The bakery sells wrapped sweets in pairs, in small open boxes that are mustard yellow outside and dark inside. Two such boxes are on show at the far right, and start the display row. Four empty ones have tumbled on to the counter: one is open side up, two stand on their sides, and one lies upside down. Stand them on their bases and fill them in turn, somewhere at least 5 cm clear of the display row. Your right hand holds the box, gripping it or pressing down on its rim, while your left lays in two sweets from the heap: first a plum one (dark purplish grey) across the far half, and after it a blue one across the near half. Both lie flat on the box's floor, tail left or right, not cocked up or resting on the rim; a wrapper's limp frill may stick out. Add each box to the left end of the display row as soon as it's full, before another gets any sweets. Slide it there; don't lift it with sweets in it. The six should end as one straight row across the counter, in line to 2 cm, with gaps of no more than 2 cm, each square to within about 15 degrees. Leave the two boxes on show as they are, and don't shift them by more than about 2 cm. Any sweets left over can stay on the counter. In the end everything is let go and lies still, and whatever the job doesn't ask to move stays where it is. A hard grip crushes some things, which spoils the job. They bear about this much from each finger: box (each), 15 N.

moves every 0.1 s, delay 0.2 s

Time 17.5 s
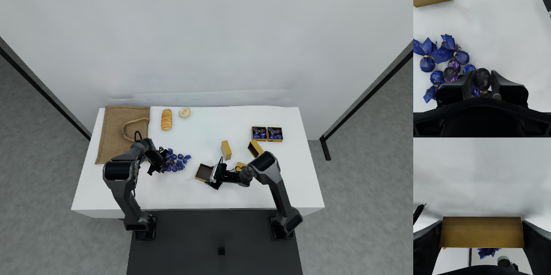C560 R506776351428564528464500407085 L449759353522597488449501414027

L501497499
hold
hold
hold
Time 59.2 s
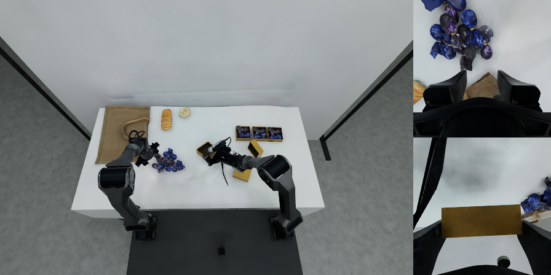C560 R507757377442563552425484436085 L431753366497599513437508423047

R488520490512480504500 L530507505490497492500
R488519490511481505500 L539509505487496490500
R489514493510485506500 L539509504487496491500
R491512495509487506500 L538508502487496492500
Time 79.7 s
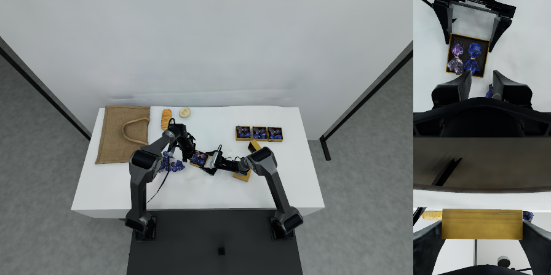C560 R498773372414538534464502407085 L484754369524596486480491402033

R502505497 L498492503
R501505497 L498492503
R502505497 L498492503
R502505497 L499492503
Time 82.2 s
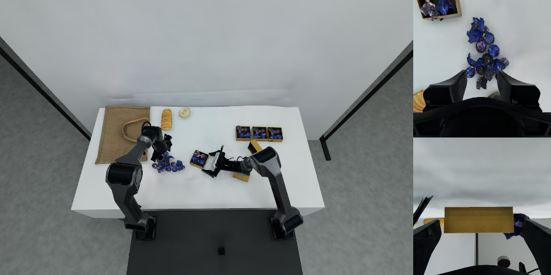C560 R502772369417546532463499407099 L451745368506600502452505413047

R495490505493508495500 L466498496506509506500
R493490506492510494500 L460497495507511507500
R493489508495508497500 L469499496505509505500
R492487510494511496500 L483501498503506503500
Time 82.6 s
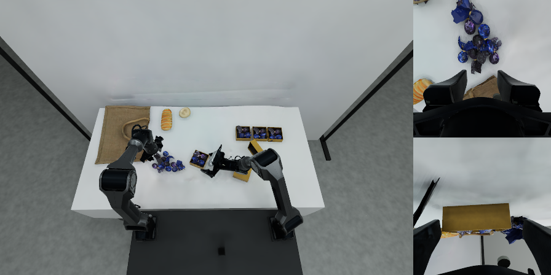C560 R502771368425558532457495410099 L437742367500600509442508419047

R491485511492515494500 L495503499501503501500
R489484512490519493500 L500504500
R489484512490521493500 L500504499
R489485512491523494500 L500503499
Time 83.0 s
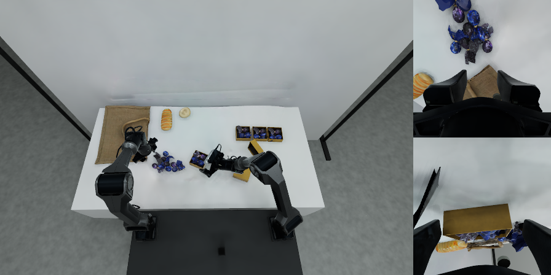C560 R501772368435568534447492415099 L431741366497599512438508422047

R490485511492523494500 L500504500
R490484510492524495500 L500503500
R490484509493525496500 L500502500
R490483509493525497500
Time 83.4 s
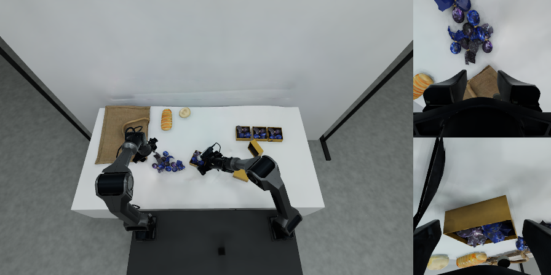C560 R499771369453579538429492430099 L431742366497599513437508423047

R490484509495526498500
R490486508496524497500
R491489506495526498500
R492491505495525498500
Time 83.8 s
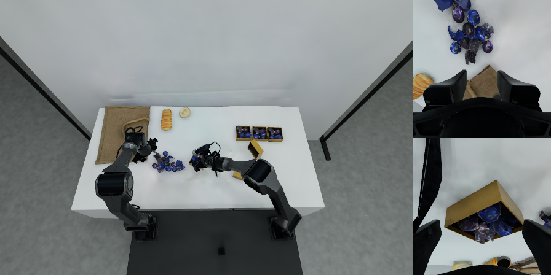C560 R497768371470585543413493452099 L431742366497599513437508423047

R492492505495527499500
R492492505496527500500
R492491504497527500500
R493491502497527501500
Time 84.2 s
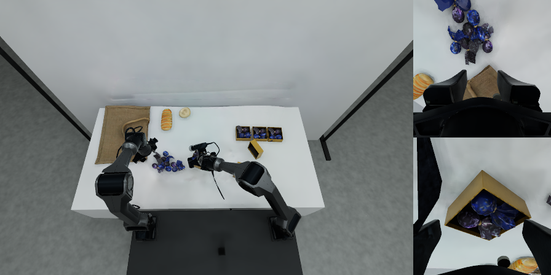C560 R495767372486588545403497476099 L431742366497599513437508423047

R493491501497527501500
R493492499498527501500
R494492497498527501500
R494492494498527501500
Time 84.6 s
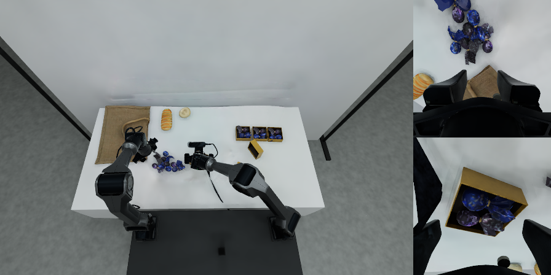C560 R493766373500589545400499504099 L431742366497599513437508423047

R495491492498527501500
R496492494498519501500
R497493496499511502500
R497495498500505502500
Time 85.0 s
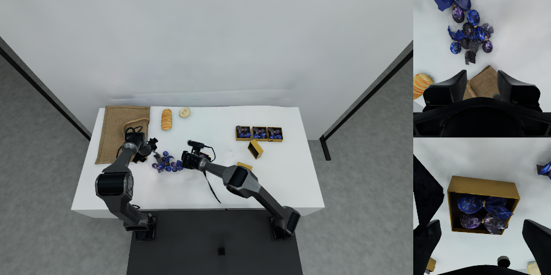C560 R492765371514590541405501531099 L431742366497599513437508423047

R497495500500503502500
R497495500500502502500
R496494501500502502500
R496495501501502502500
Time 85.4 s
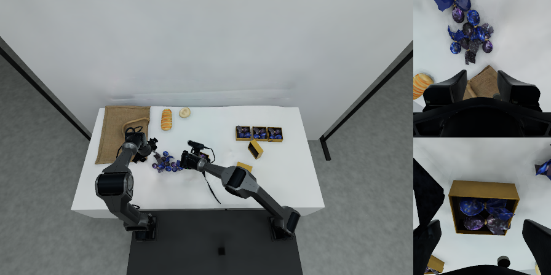C560 R492765370517590540406502535099 L431742366497599513437508423047

R498496500
hold
hold
hold
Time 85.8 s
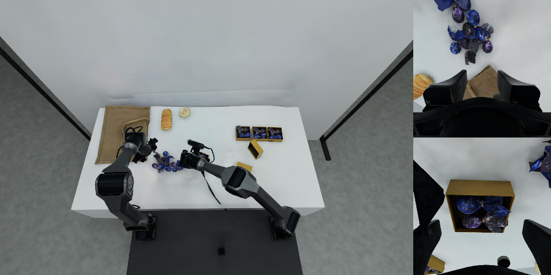C560 R491764371516590540407500537099 L431742366497599513437508423047

R500506500500502500500
R500514500500504500500
R501523502500504500500
R502531503
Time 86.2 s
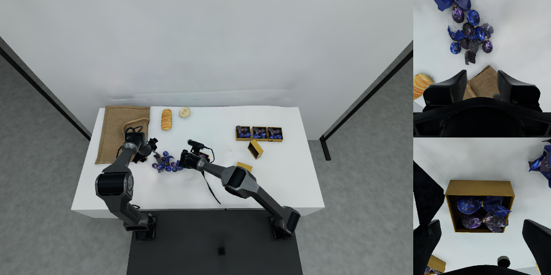C560 R491764371516590540407500538099 L431742366497599513437508423047

R500527505
R499521506
R499511506
R499504506
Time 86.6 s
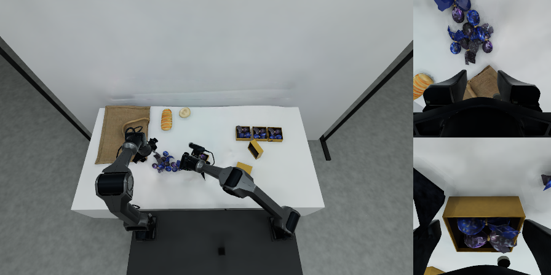C560 R492773370518591538409501542099 L431742366497599513437508423047

R500501505501500501484
R500501505501500500484
R500501505501500500492
R500501505
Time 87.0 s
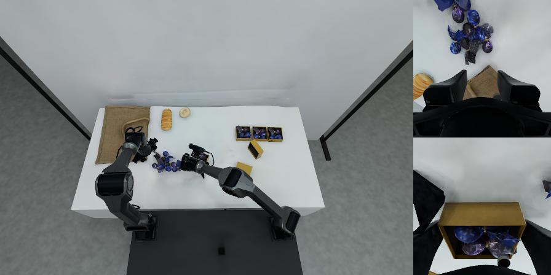C560 R491775370518591538409501541088 L431742366497599513437508423047

R501501505
R501501504
R508502510501497500500
R514502515501494500500
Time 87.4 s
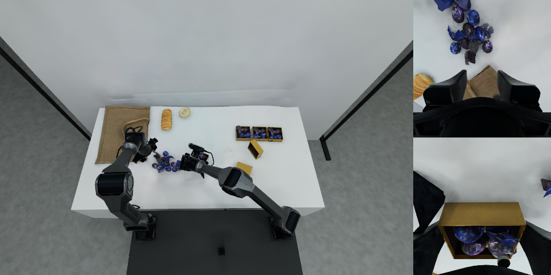C560 R491775371518591538409500542085 L431742366497599513437508423047

R525502523500491499500
R532502528500488499500
R528502523500490498500
R529502523500490498500
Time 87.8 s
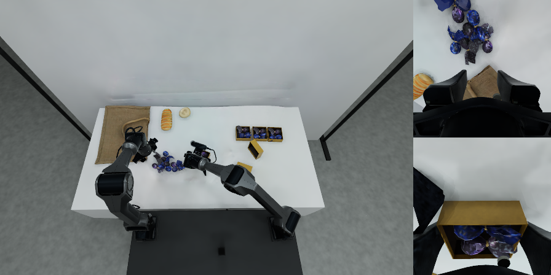C560 R495775376514590540407499536085 L431742366497599513437508423047

R530501523499488498500
R526500518499489499500
R528500521500489499500
R529499523500488499500
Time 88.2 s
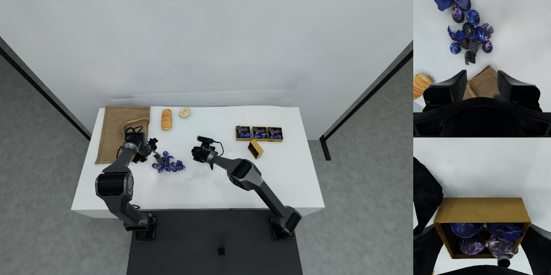C560 R504776384510590542403499525085 L431742366497599513437508423047

R524499519500490499500
R527498521500490499500
R528498523500490499500
R522498519500491499500
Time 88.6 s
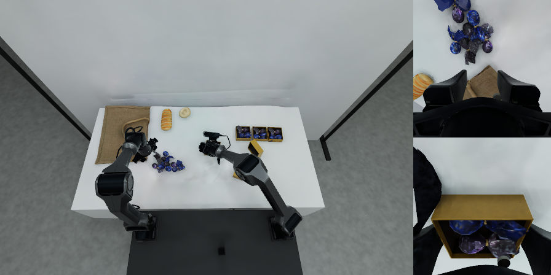C560 R513776392506590543401500514085 L431742366497599513437508423047

R524498521499494500500
R525498523499496500500
R519498519499497501500
R518497521
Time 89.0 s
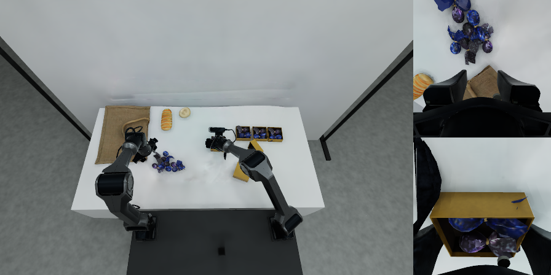C560 R521776400504590543400501505085 L431742366497599513437508423047

R513497520
R511497519
R507498512
R505498509500499501500
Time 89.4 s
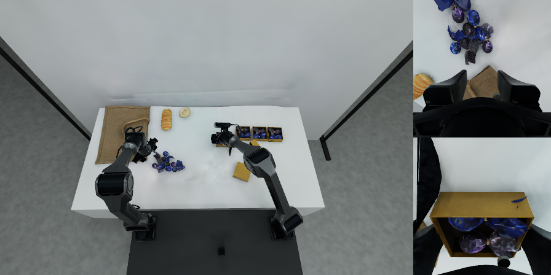C560 R528776407503590543400501504085 L431742366497599513437508423047

R504497508
R504497508
R504497508
R504497507
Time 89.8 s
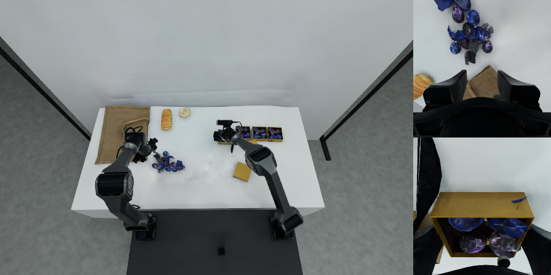C560 R531776412502590543400501503085 L431742366497599513437508423047

R503497506
R503497505
R502497505
R500497503
